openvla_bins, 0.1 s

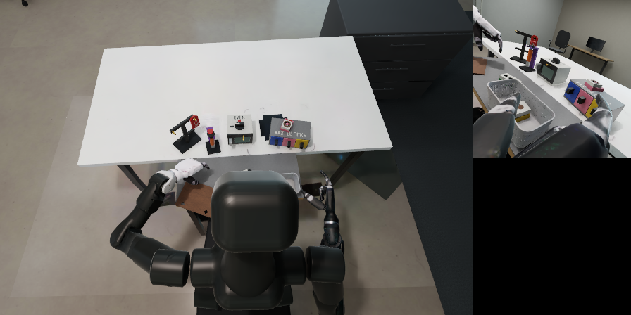R 291 100 1095, -73 -60 34, 65 -76 5, 92, tips 1 72 171, 2 176 175, -12 94 122, -29 102 125, -45 106 121. L -145 79 1195, 32 49 81, 58 -78 24, 62, tips -4 92 160, -3 175 160, 11 110 106, 31 106 108, 49 108 108. Camera 1174, -1 -46 -89

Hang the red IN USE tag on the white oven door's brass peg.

128 128 128 128 128 128 255 128 128 128 128 128 128 128 128 128 128 128 128 128 128 128 126 111 124 151 126 125 171 128 128 128 128 128 128 128 128 128 128 128 128 128 128 128
